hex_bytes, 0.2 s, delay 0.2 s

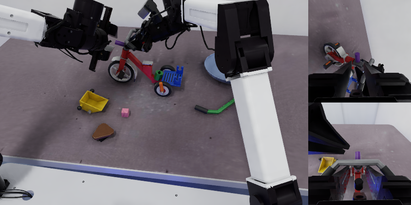R -80 398 724, -86 48 17, 20 0 98, 32. L -124 375 695, 28 51 81, 34 -84 42, 26. Camera 550, -1 66 75, 100 1 0

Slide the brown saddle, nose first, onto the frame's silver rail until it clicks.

74E7896E18677B27A8A2083F8187A77306D0886B1B
